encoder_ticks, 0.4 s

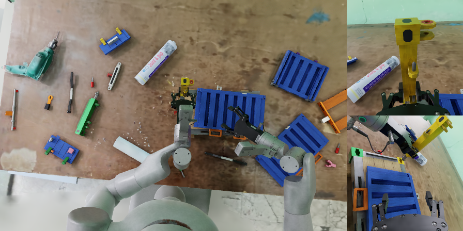R joints -6 45 3 -114 3 -8 58, 404 -147 148, 44 81 -40, 77 -10 63, 71. L joints -11 5 52 -108 -27 27 68, 477 29 136, 96 12 -26, 13 -99 0, 22. Camera 265 32 1150, 12 2 -99, 16 -99 0
1983,2558,2081,751,2086,1958,2709,71,1924,2105,2645,815,1739,2350,2825,22

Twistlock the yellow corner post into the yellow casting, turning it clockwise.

1983,2558,2081,751,2086,1958,2709,71,1942,2095,2630,823,1760,2352,2807,0
